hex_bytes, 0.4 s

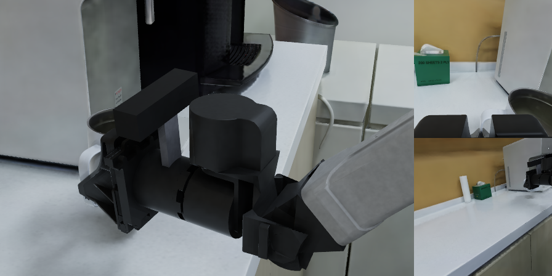R -126 348 577, -84 1 54, 54 -10 84, 2. Camera 435, 0 44 90, 100 0 0

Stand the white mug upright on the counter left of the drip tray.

7326C5751800800800FFF
